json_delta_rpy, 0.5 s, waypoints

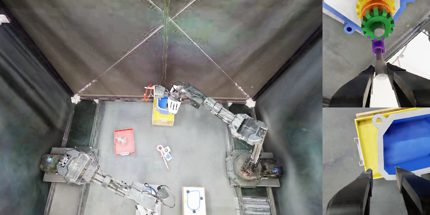R 285 -24 219, 6 35 -94, 99 -17 1, 24. L -222 94 120, -17 21 -96, -78 -63 0, 13. Camera -167 16 1135, 44 0 -90, 2 -100 1

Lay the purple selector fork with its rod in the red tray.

{"right": {"position": {"x": 0.0, "y": 0.1, "z": -0.1}, "rotation": {"roll": -0.1, "pitch": 0.0, "yaw": 0.0}}, "left": {"position": {"x": 0.1, "y": 0.0, "z": 0.0}, "rotation": {"roll": 0.0, "pitch": 0.0, "yaw": 0.1}, "grip": 0.33}}
